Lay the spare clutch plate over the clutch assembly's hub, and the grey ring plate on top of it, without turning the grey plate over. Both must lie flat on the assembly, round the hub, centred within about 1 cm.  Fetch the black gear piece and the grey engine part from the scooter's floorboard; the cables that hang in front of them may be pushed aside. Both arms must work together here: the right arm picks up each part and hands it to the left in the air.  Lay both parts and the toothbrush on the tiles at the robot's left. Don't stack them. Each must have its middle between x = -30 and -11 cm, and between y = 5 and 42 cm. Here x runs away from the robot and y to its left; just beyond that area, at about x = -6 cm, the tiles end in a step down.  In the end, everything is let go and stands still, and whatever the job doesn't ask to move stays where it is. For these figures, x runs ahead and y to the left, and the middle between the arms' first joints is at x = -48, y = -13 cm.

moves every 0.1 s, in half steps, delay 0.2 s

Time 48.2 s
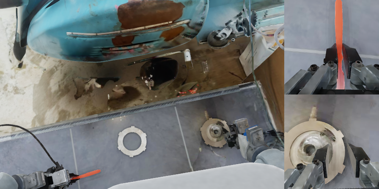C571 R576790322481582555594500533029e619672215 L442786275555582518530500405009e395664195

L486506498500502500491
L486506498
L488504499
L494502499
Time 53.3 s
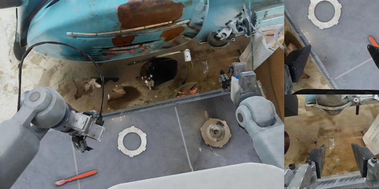C571 R575766371498569573599493510042e607685235 L464752306529596495464506407086e393669233

R500480556508508499506 Le478470520
R498482554508508501506 L494498501
R504484553508508501505
R504482555508506501500
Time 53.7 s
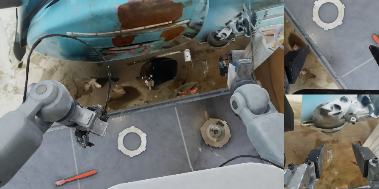C571 R575762382502565576600491505045e604687243 L465750308527596496461507408089e392667239

R508484551506506501500 Le484476516
R512484552506506501500 Le482472520
R519484548506504501500e502494538
R523486547e508490537
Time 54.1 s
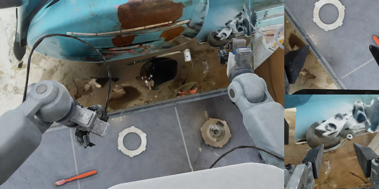C571 R577760392506562578600491500048e601689250 L465750308528596496461507408089e390665241

R532490540
R529490531 Le491482513
R528494523 Le488480515
R514494516
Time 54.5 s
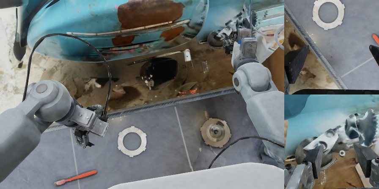C571 R583758401507561579600491499048e601687257 L465750308528596496461507408089e389662242

R513494513
R510492515
R514492516502502500500
R511492513 Le493484513
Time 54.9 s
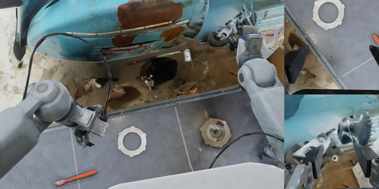C571 R586758403507561579600491499048e602686259 L465750308528596496461507408089e388660243

R509494511 Le492482515
R511492513
R513492513
R509492511
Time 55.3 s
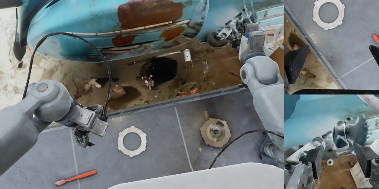C571 R588757405507561579600491498048e602686260 L465750308528596496461507408089e387658245

R505492507
R501492506
R501492506
R499492506
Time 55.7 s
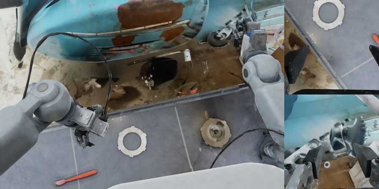C571 R589757406507561579600491498048e603685261 L465750308528596496461507408089e387658245

R500492504
R500492504
R500492504
R500492504
R500492504
R500494504
R500496504
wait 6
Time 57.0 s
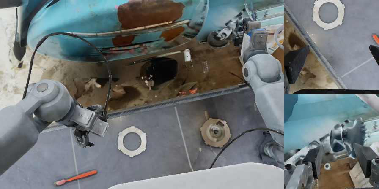C571 R589757406507561579600491498048e602685261 L465750308528596496461507408089e387658245

hold
R499512512
R499524526
R498532532
R502534532
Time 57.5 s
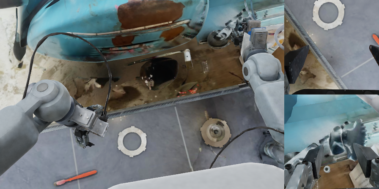C571 R589757408507560580600491498048e601685263 L465750308528596496461507408089e387658245

R503528525
R504524515
R504518504500500500460
R500512498500498500460
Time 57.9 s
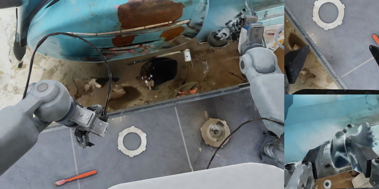C571 R589762415507560580600492498048e597685270 L465750308528596496461507408089e387658245

R499508494498498500463
R501508494498500500473
R501508494498500500473
R501508494498500500473
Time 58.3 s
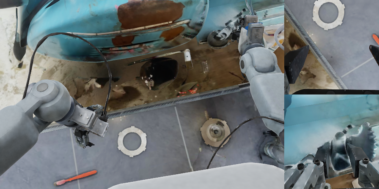C571 R589762416507559580600492498028e597685271 L465750308528596496461507408089e387658245

R501508494
R501508494
R501492494
R501478494
R500464500
R499452506
R499442510504498500475
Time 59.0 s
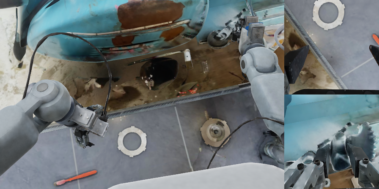C571 R590762414507561579600492498027e598685270 L465750308528596496461507408089e387658245

R499444508502498500486
R497444506
R500500500500500500500
R500500500
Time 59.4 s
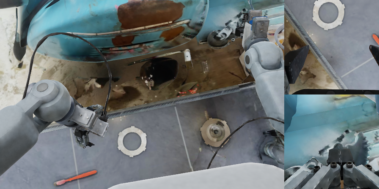C571 R590753414506561579600492498000e601684268 L465750308528596496461507408089e387658245

hold
R500486504
R502492504
R502492504
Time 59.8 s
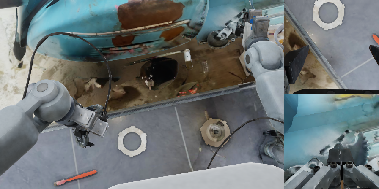C571 R589753414506562578600492498000e601684268 L465750308528596496461507408089e387658245

R500494504
R500494502
R500504500494500499538
R502514496490500501538
R502514496490500501530
R503518494490500499511
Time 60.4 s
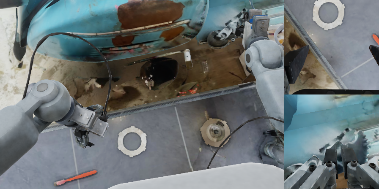C571 R590754413506564576600492499027e601683269 L465750308528596496461507408089e387658245

R502516496490500499500
R500510498e513488513
R498508498496500500500e515486512
R503512494494498497500
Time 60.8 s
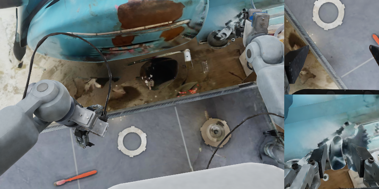C571 R590756412506569572600492499037e601683271 L465750308528596496461507408089e387658245

R503516494492498499500
R502514496492500501500
R502506498
hold
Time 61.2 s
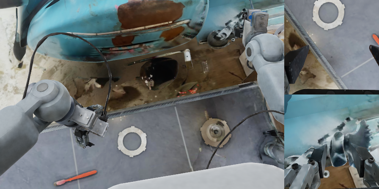C571 R590759412506572569600492500037e603681273 L465750308528596496461507408089e387658245

hold
hold
R499510508
R498516514
R501514510
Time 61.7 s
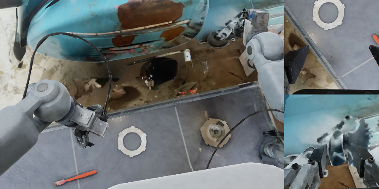C571 R590759412506573568600492499037e602681274 L465750308528596496461507408089e387658245

R501514508
R501512508500502498500
R501512508
R501510506e506488515
